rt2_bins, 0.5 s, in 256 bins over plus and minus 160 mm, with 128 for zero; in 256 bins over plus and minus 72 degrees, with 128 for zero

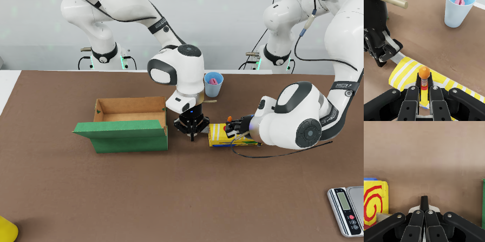R 494 0 23, 26 6 -96, 7 -100 -4, 0. L 497 127 110, -59 -37 -72, -54 84 0, 11. Camera 1064 -33 896, -59 -1 -81, -1 100 0

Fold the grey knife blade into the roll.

0 88 140 128 128 128 128 254 128 128 128 128 128 128 254
